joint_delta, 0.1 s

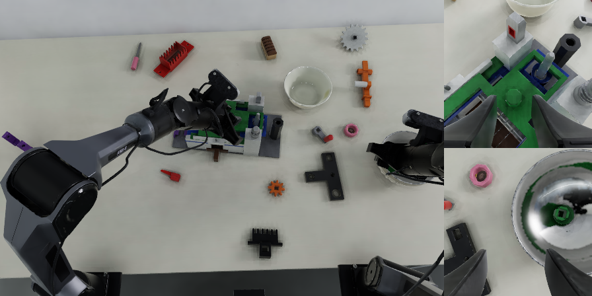R joints -21 77 -35 16 35 -14, 251 -366 116, 37 1 -93, -33 -93 -14, 51. L joints -34 110 -68 -48 17 60, 375 -15 114, 39 -52 -76, -80 -60 0, 31. Camera -17 -1 830, 40 1 -92, -2 -100 -2

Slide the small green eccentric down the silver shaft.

R454524532353387623499 L503489509496506498499
